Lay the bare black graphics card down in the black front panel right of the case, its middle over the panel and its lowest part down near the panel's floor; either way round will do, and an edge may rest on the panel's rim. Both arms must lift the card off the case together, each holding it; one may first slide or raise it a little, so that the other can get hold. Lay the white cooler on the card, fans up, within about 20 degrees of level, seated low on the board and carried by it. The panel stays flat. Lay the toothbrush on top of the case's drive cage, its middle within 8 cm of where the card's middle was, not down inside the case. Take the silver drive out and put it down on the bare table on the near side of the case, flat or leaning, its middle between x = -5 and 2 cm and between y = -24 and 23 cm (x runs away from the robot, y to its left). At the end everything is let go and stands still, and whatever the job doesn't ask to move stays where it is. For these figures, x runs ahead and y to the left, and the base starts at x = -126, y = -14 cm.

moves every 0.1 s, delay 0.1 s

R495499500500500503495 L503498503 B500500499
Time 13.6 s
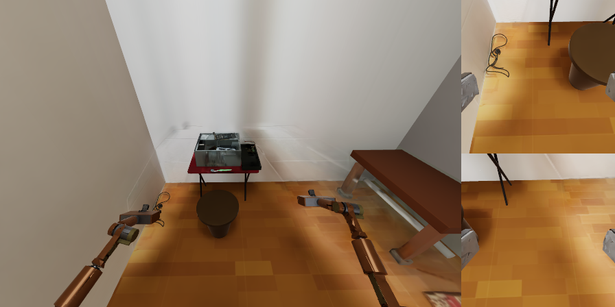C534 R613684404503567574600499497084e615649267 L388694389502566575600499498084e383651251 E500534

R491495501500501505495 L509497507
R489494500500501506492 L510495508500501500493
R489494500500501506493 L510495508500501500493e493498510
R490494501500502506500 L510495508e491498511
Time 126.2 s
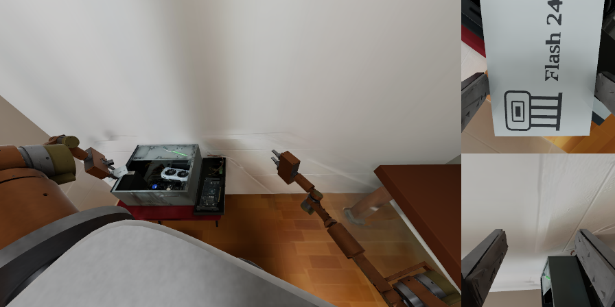C548 R551660392455510588508599493044e605642247 L331674374517598513558501419068e310582284 E523549

L496500487499506500500
L495500487499507500500
L495500486499507500500
L495500486499507500500
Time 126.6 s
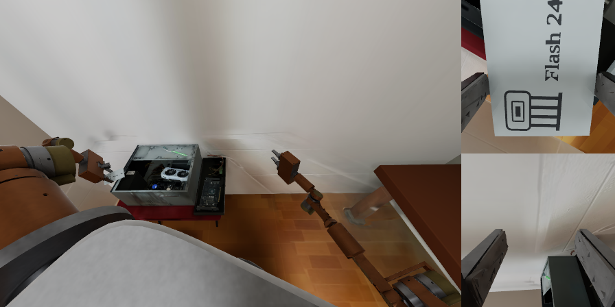C548 R551660392455510588508599493044e605642247 L329674369518598511549501413068e309580280 E523549

L495501487500507500500
L496501487500506500500
L496501485499506500500
L496501485499507500500
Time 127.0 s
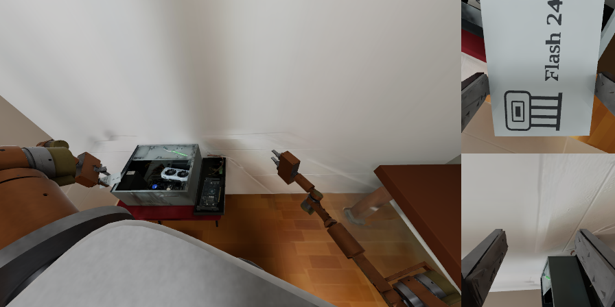C548 R551660392455510588508599493044e605642247 L327674363519598509539501408068e309578276 E523549

L496501486499507500500
L496501486499507500500
L498501491500504500500
L499501491500503499500
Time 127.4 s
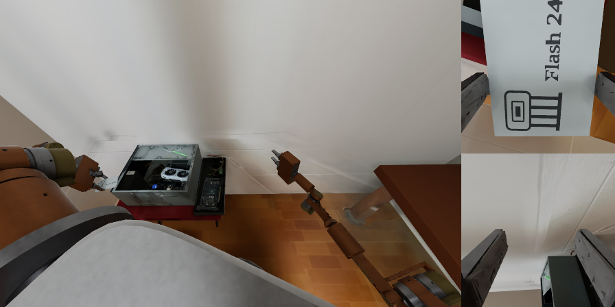C548 R551660392455510588508599493044e605642247 L325674358519598507530500405068e309576273 E523549

L498501487499506499500
L497502486499506500500
L496502486500506500500
L497502485500507500500
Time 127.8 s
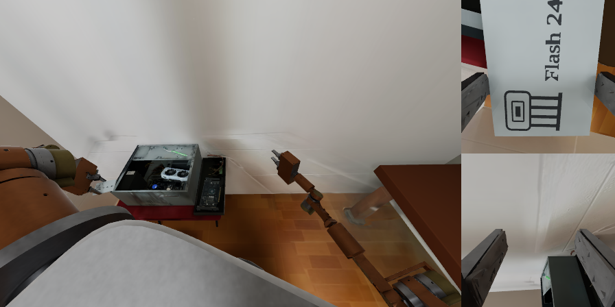C548 R551660392455510588508599493044e605642247 L324675353520598505523500403068e309575270 E523549

L498502489499505500500
L498502489499504500500
L497502487500506500500
L497502485499507500500
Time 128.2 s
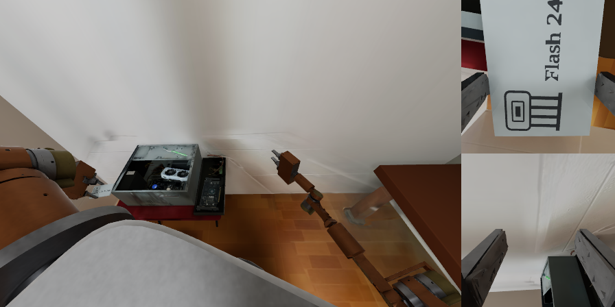C548 R551660392455510588508599493044e605642247 L323675347520598503513501401068e309574266 E523549

L497502485499506500500
L497502486500506500500
L498502489499505499500
L499507492499503499500
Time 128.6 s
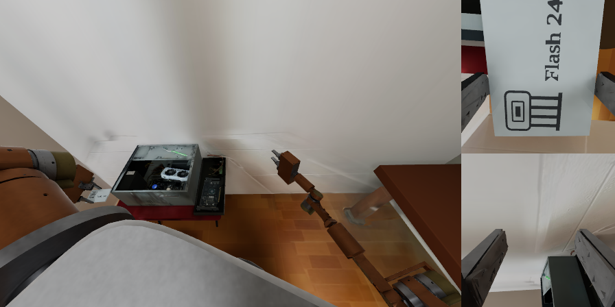C548 R551660392455510588508599493044e605642247 L322676342521598501504500400068e310573263 E523549

L499512494500503500500
L500513493500503500500
L500513493499503500500
L500512494499503500500
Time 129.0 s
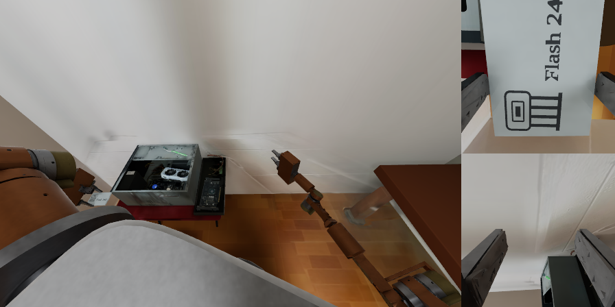C548 R551660392455510588508599493044e605642247 L322681339521598500499500400068e311576262 E523549

L500513497
L501514499
L502514500
L502514501
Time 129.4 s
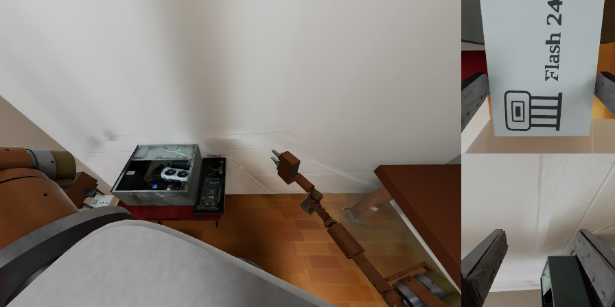C548 R551660392455510588508599493044e605642247 L322686339521598500498500400068e312579263 E523549

L501514501
L501514500
L502514500
L502513500
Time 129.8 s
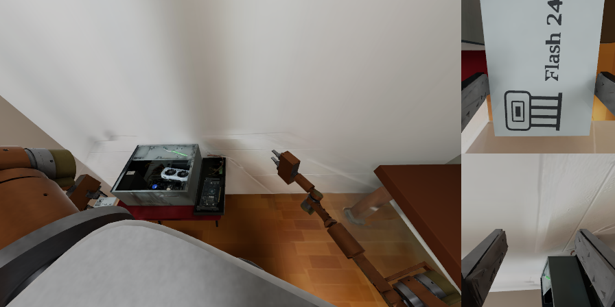C548 R551660392455510588508599493044e605642247 L322692339521598500498500400068e313583264 E523549

L501513500
L501514501
L501514500
L501514500
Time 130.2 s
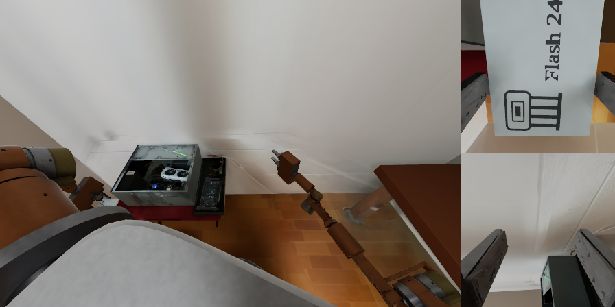C548 R551660392455510588508599493044e605642247 L322698339521598500498500400068e315587265 E523549

L501514500
L502514500
L502514500
L501513500
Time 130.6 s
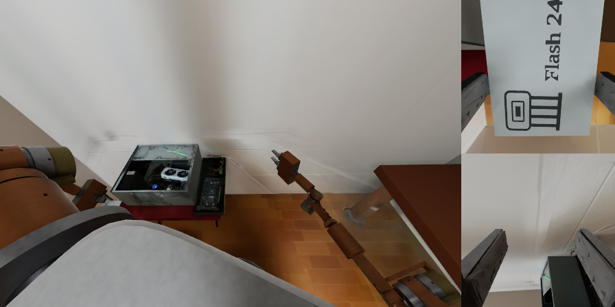C548 R551660392455510588508599493044e605642247 L322704339521598500498500400068e316592266 E523549

L501513501
L501514500
L501514500
L501514500
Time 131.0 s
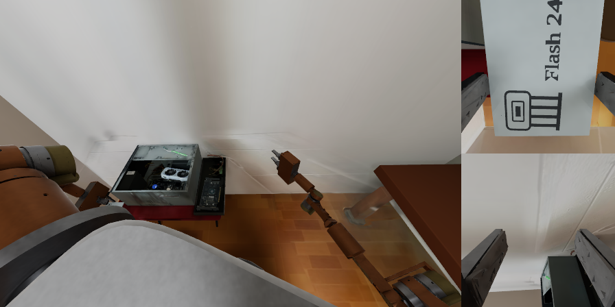C548 R551660392455510588508599493044e605642247 L322709340521598500498500400068e318595267 E523549

L502514500
L502514500
L501513500
L501512500
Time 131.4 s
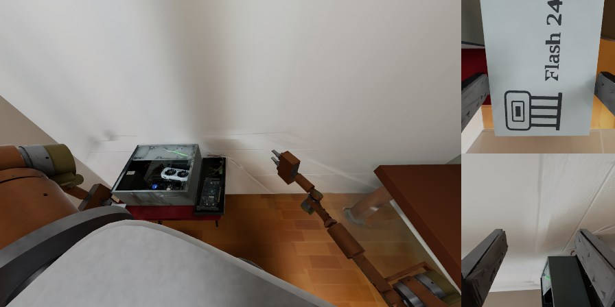C548 R551660392455510588508599493044e605642247 L322715340521598500498500400068e320599269 E523549

L501507500
L501507500
L501509500
L502509500
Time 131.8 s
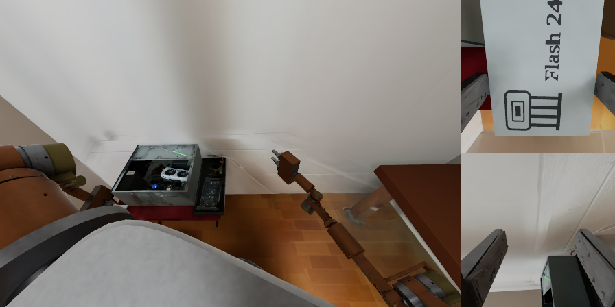C548 R551660392455510588508599493044e605642247 L322719340521598500498500400068e321602270 E523549

L501508500
L501507500
L501506500
L501506500
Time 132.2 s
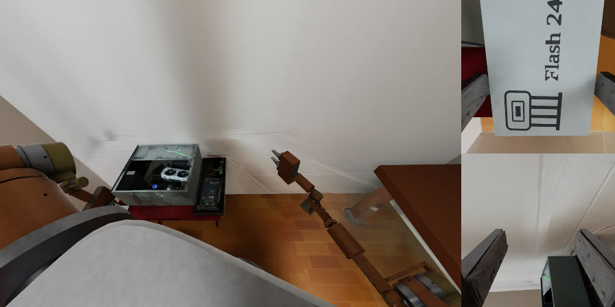C548 R551660392455510588508599493044e605642247 L322722340521598500498500400068e322603271 E523549

L501506500
L501505500
L501504499
L501504499
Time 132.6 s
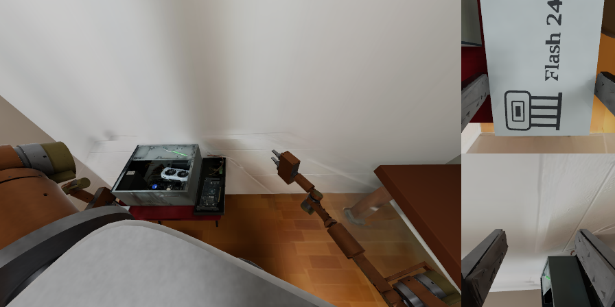C548 R551660392455510588508599493044e605642247 L322724340521598500498500400068e323605272 E523549

L500503500
L500503500
L501504500
L501504500
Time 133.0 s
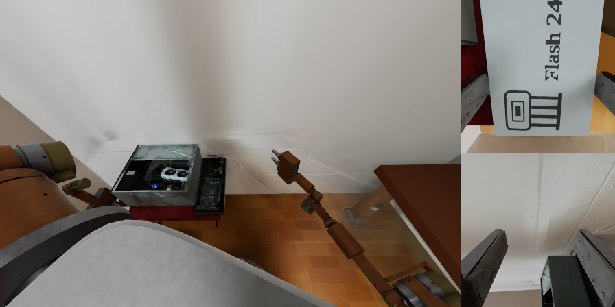C548 R551660392455510588508599493044e605642247 L322725340521598500498500400068e324606273 E523549

L501504500
L501505500
L501503500
L501503500
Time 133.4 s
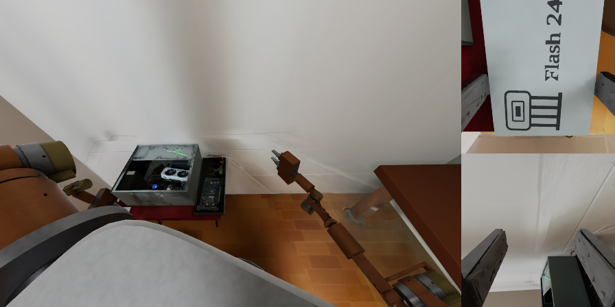C548 R551660392455510588508599493044e605642247 L322727340521598500498500400068e324607273 E523549

L501504500
L501503500
L500501499500501500517
L500500499500501500517
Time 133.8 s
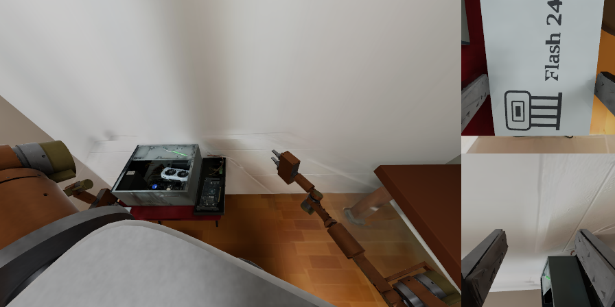C548 R551660392455510588508599493044e605642247 L322728341521598500498501400080e325608274 E523549

hold
hold
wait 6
L500496499
L500492499
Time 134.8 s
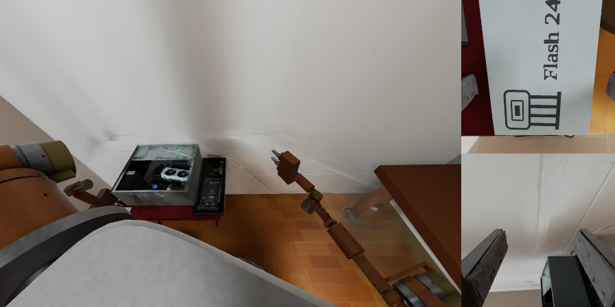C548 R551660392455510588508599493044e605642247 L322728340520598500497500400085e325607273 E523549

L499489499
L498487498
L498486498
L498486498
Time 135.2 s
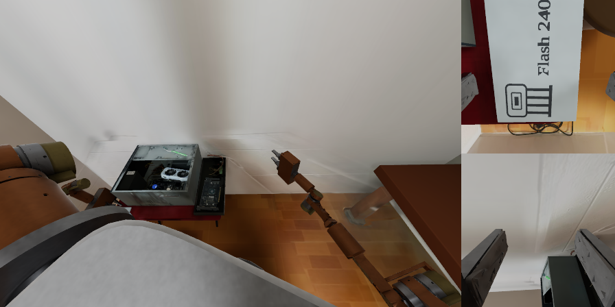C548 R551660392455510588508599493044e605642247 L322723339521598499497500400085e323604271 E523549

L498490499
L499490499
L500487499
L499486499
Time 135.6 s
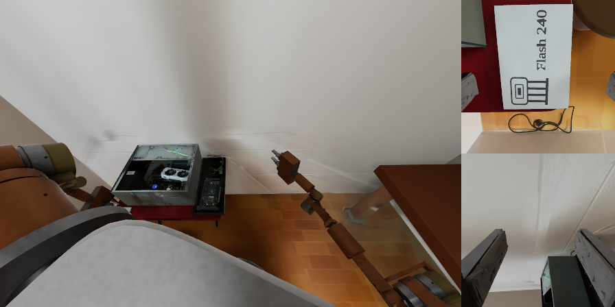C548 R551660392455510588508599493044e605642247 L322717339521598499497500400085e321601269 E523549

L499487499
L499487499
L499486499
L499487499
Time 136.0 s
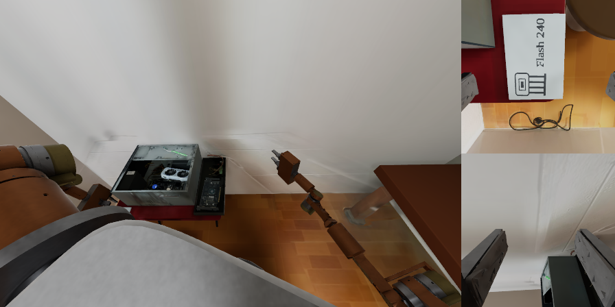C548 R551660392455510588508599493044e605642247 L322711339521598499497500400085e319597267 E523549

L499487499
L499487499
L499486500
L499486499
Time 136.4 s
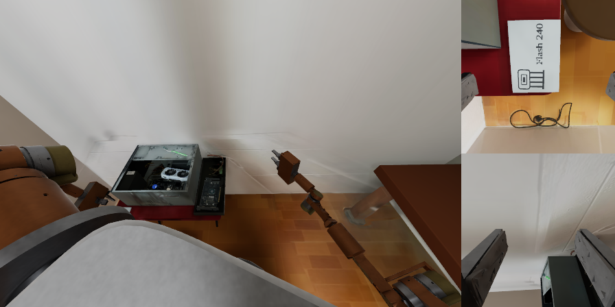C548 R551660392455510588508599493044e605642247 L322706339521598499497500400085e317593266 E523549

L499487499
L499487499
L499486499
L500489500
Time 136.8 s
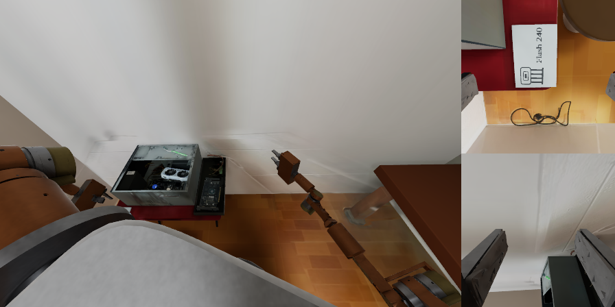C548 R551660392455510588508599493044e605642247 L321700339521598499497500400085e316590264 E523549

L500489500
L500487499
L499486499
L499486500
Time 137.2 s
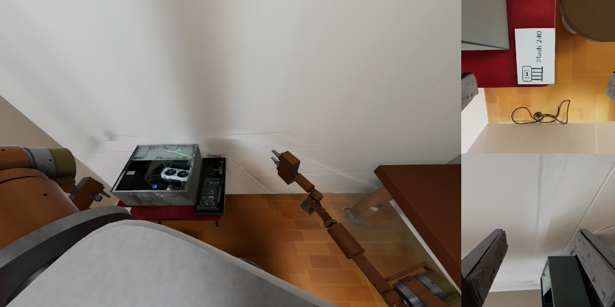C548 R551660392455510588508599493044e605642247 L322695339521598499497500400085e315587263 E523549

L499486500
L499486499
L500487499
L499490499
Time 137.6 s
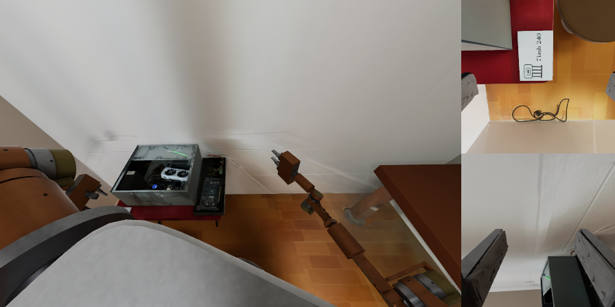C548 R551660392455510588508599493044e605642247 L322688339520598499497500400085e313582262 E523549

L501489501
L503488503502499500500
L503487504
L503487503502500500500
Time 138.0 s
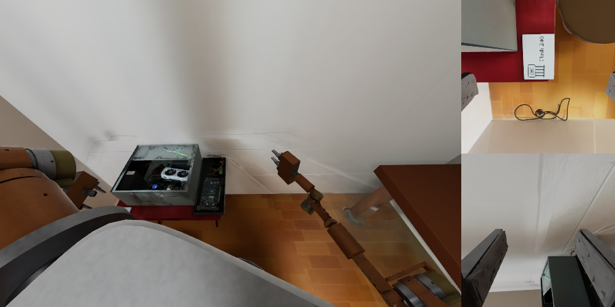C548 R551660392455510588508599493044e605642247 L323683340521598501498502400085e312580261 E523549

L504488503
L503489502502500500500
L506493505504500500500
L509496508504500500500
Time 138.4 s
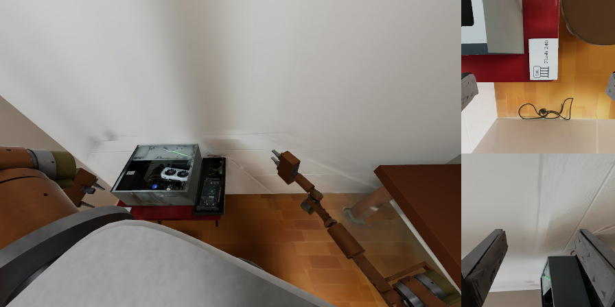C548 R551660392455510588508599493044e605642247 L324678342521598505497506400085e312578259 E523549

L510497509505500500500
L510497509505499500500
L510496508505499499500
L510496509505500499500
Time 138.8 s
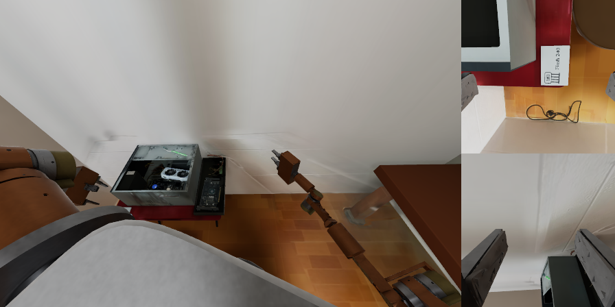C548 R551660392455510588508599493044e605642247 L329677345521597513498513401085e314580256 E523549

L509498509505500500500
L510498509505500500500
L510498509505500500500
L510498509506499500500
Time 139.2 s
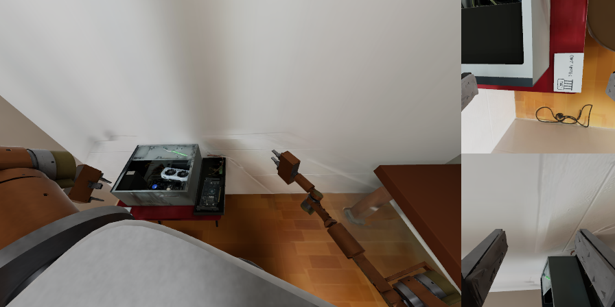C548 R551660392455510588508599493044e605642247 L333676349521596520498521402085e316582253 E523549

L510498509506499500500
L511499509505500500500
L508499507504500500500
L508499506
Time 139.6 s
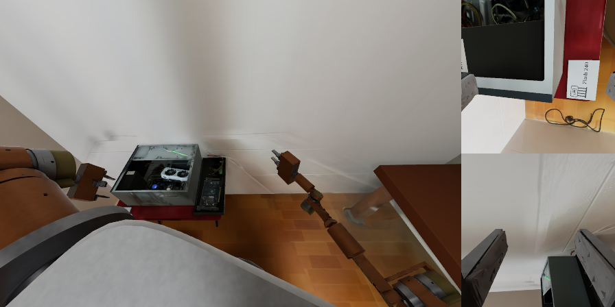C548 R551660392455510588508599493044e605642247 L337675353521594527498528404085e318585251 E523549

L510500507502500500500
L512500508504500500500
L512500508504499500500
L511500508503500500500
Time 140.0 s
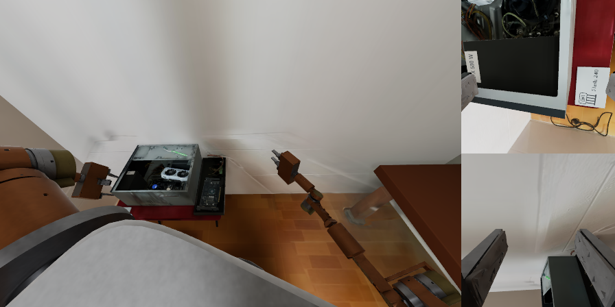C548 R551660392455510588508599493044e605642247 L342675356521592532499533406085e319589251 E523549

L511500508503500499500
L510500507
L511502506
L512502506
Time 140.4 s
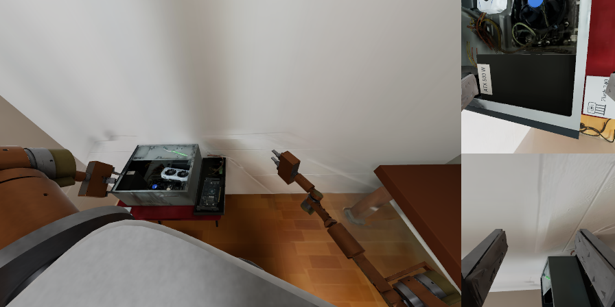C548 R551660392455510588508599493044e605642247 L346675359521591535499536407085e321592252 E523549

L512502506501500500500
L512502506
L513503505
L513502506
